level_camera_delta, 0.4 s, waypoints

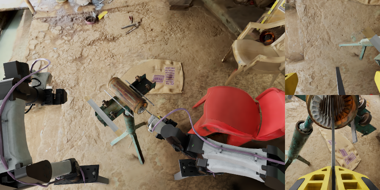R 65 737 302, -43 46 78, 57 -54 62, 4. L -396 591 342, -2 91 42, 100 0 7, 94. Camera 1583, -1 86 52, 100 1 0

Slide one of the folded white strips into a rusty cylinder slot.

R498498504500501497498 L500500500
